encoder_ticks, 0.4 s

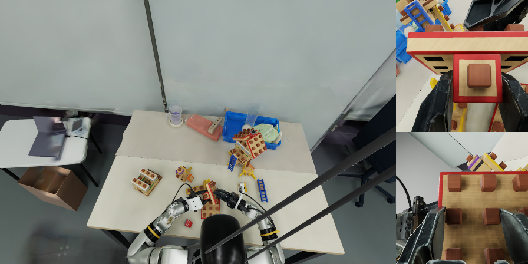R joints -12 -31 3 -14 82 45 21, 290 -29 149, 48 88 1, 57 -30 -76, 45. L joints -14 49 -23 -32 -18 15 -27, 276 19 139, 52 -83 -21, -80 -38 -46, 31. Camera -103 78 1016, 66 -1 -75, 2 -100 3
1909,1692,2083,1890,2983,2559,2290,45,1891,2606,1787,1688,1845,2216,1744,31

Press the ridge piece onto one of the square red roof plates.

1920,1698,2087,1880,2973,2542,2292,0,1924,2629,1817,1670,1831,2198,1742,49
